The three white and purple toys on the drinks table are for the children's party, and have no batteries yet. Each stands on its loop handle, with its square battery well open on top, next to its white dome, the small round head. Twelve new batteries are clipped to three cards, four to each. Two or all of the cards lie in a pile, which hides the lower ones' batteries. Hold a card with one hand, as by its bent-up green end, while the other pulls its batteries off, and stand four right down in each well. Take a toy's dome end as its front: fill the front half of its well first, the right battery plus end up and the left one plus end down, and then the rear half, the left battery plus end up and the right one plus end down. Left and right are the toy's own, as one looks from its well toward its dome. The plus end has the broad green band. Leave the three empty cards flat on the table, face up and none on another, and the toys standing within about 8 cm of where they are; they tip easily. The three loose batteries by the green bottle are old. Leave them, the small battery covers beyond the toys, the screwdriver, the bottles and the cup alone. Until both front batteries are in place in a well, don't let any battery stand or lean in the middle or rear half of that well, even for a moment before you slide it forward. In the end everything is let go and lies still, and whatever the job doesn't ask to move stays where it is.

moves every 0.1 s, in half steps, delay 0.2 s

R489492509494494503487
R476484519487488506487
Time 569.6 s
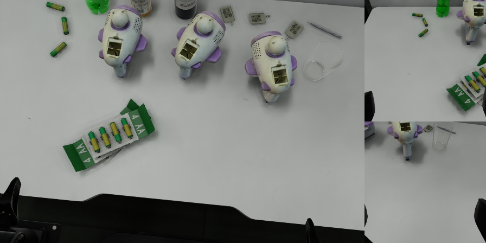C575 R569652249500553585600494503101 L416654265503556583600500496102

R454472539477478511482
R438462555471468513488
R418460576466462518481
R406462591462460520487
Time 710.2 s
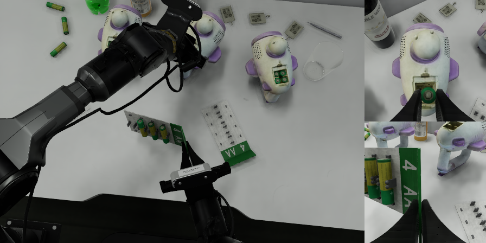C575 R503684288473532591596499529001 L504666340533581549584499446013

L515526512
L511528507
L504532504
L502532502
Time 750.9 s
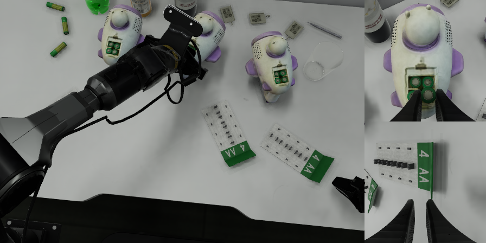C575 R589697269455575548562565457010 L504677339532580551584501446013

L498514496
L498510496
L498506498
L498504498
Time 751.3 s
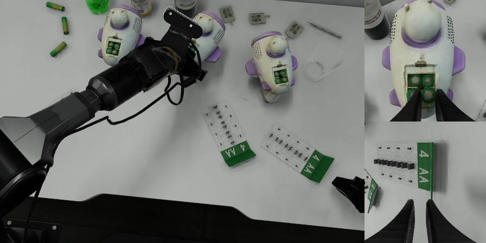C575 R589697269455575548562565457010 L504679338532581550584500446013

hold
hold
hold
L498502500500500502514
L498502500500500502507
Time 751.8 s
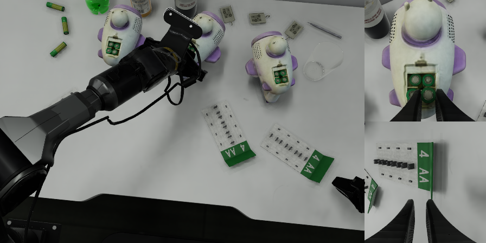C575 R589697269455575548562565457010 L504679338532581550584500446013

hold
hold
hold
hold
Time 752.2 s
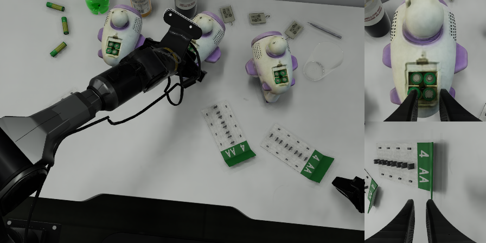C575 R589697269455575548562565457010 L504680338531581550584501446020

hold
L498482496502500498500
L495468492504500496500
L479450472504502496500
L465434454504506496500
L446436428500512500510
L433444407496516502510
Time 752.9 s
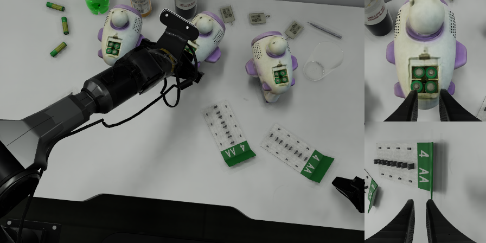C575 R589697269455575548562565457010 L501677336531581550584501446020

L431462401494518505506
L433474405492518505500
L447482425494516503500
L459488440494514501500
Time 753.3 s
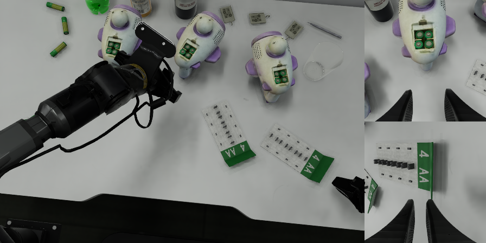C575 R589697269455575548562565457010 L491668322533582546580502440029

L480490466498510498500
L492492483500506498500
L501492494
L502492496
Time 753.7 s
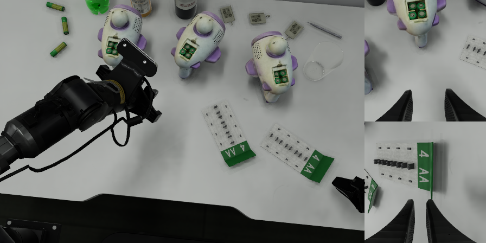C575 R589697269455575548562565457010 L484667313535584541575501434030

L502492496
L502492498
L502492498
L502494498
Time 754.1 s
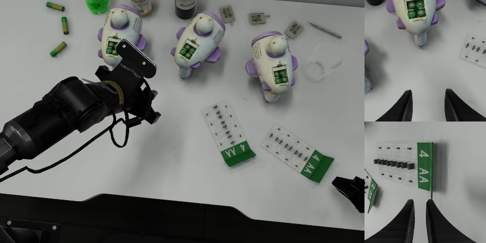C575 R589697269455575548562565457010 L484667313535584541575501434030

hold
hold
hold
hold
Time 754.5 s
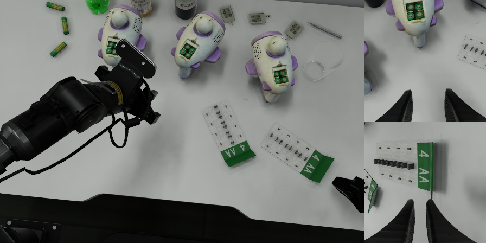C575 R589697269455575548562565457010 L484666312536584541575501434030

hold
hold
hold
hold
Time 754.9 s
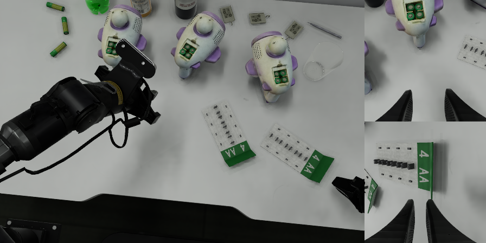C575 R589697269455575548562565457010 L484666312536584541575501434030

hold
hold
hold
hold
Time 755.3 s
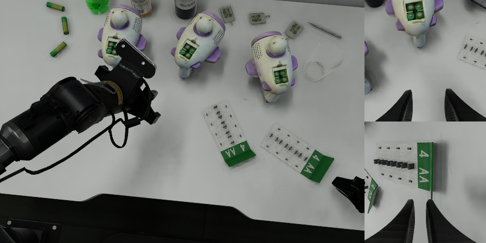C575 R589697269455575548562565457010 L484666312536584541575501434030

hold
hold
hold
hold
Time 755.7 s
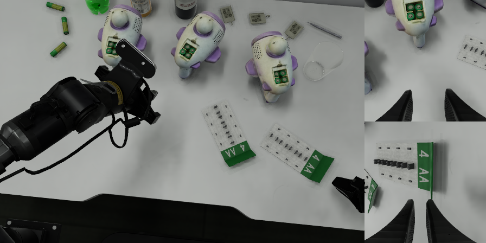C575 R589697269455575548562565457010 L484666312536584541575501434030

done
